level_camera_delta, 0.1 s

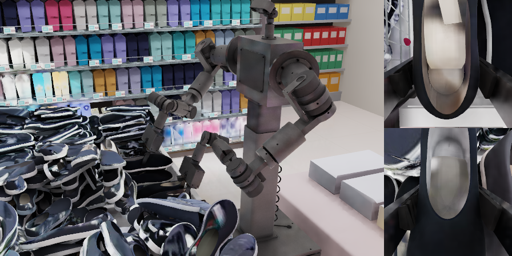R -246 809 1756, -44 89 -16, -34 0 94, 52. L -47 917 1602, -36 92 -13, -34 0 94, 56. Camera 1068, 0 34 94, 100 0 0

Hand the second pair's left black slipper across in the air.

R500513501500500500460 L497486500502500493459
